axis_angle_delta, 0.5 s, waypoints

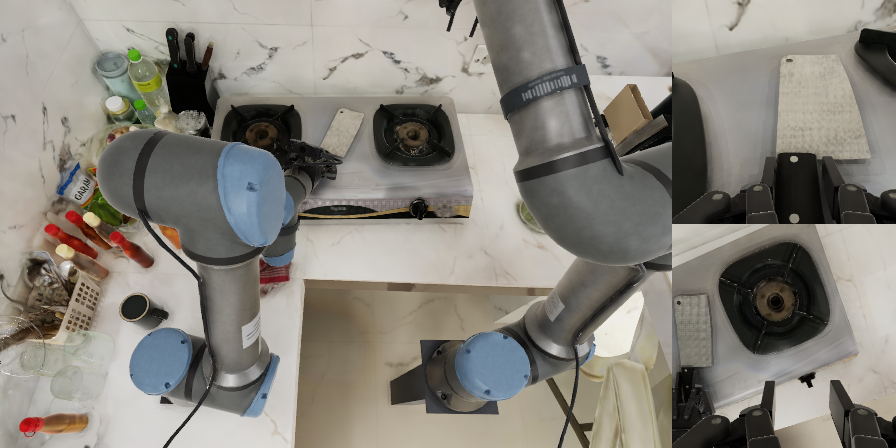R 573 -242 489, 1 -1 -100, -34 -94 0, 38. L 533 29 137, 83 -29 -47, -33 -95 0, 33. Camera -87 -3 941, 46 -1 -89, 1 -100 2

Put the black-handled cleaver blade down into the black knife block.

right position: 0.0 0.0 0.0; rotation: -0.96 -0.09 -0.25 0.1; gripper: 3.8
left position: 0.2 4.1 14.9; rotation: -0.69 0.37 0.63 23.3; gripper: 0.0
